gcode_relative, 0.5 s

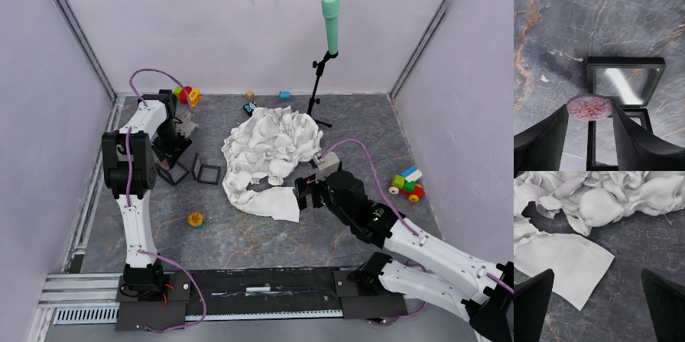R 243 -130 165, 81 37 -45, 43 -90 1, 86. L 402 315 43, -2 1 -100, -62 -78 0, 43. Camera -144 43 902, 51 -3 -86, -3 -100 2

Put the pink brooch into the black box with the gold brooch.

T1 G91 G1 X0.0 Y0.0 Z0.0 A0.0 B0.0 C0.0 S85.8
T2 G91 G1 X-7.1 Y-13.9 Z-3.2 A0.0 B0.5 C11.0 S29.9
